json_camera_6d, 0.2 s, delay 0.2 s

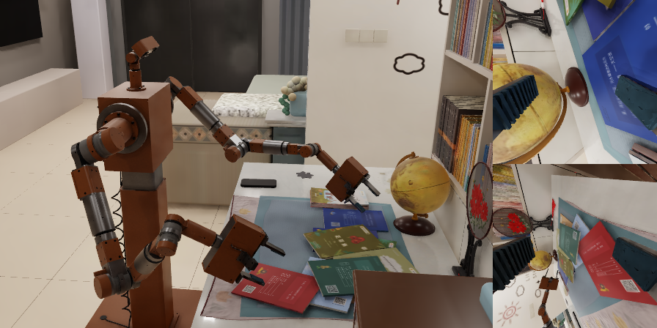R 61 268 1353, 82 45 36, -53 83 18, 88. L 455 138 1920, 65 69 -32, -41 68 61, 88. Base. Head 0 52. Camera 877, 0 -94 -34
{"right": {"position": [0.061, 0.268, 1.353], "rotation": [0.220, 0.338, -0.915, -0.532, 0.828, 0.178], "gripper": 0.088}, "left": {"position": [0.455, 0.138, 1.920], "rotation": [-0.633, 0.267, -0.726, -0.413, 0.677, 0.609], "gripper": 0.088}, "base": [0.000, 0.000, 0.000], "head": [0.001, 0.907]}

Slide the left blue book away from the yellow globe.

{"right": {"position": [0.061, 0.268, 1.354], "rotation": [0.221, 0.339, -0.915, -0.532, 0.828, 0.178], "gripper": 0.088}, "left": {"position": [0.456, 0.142, 1.922], "rotation": [-0.633, 0.267, -0.726, -0.413, 0.677, 0.609], "gripper": 0.088}, "base": [0.000, 0.000, 0.001], "head": [0.000, 0.905]}
